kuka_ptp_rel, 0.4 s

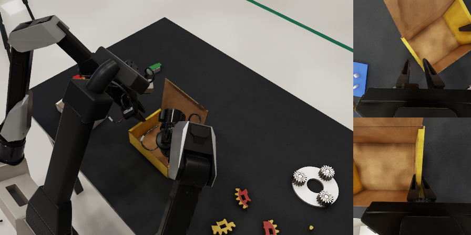R joints 45 104 -69 16 -31 36, 327 -86 39, 36 6 -93, 0 -100 -6, 9. L joints -45 87 -57 3 18 7, 335 104 104, 44 -32 -84, -60 -80 0, 30. Camera -106 -516 964, 45 47 -76, 72 -69 0

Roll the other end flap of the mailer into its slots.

R: PTP_REL {A1 -0.05, A2 -0.01, A3 0.14, A4 -0.38, A5 -0.02, A6 -0.07}
R: GRIP(0.0)
L: PTP_REL {A1 6.07, A2 -2.90, A3 4.12, A4 -6.31, A5 -12.31, A6 16.93}
L: GRIP(29.5)
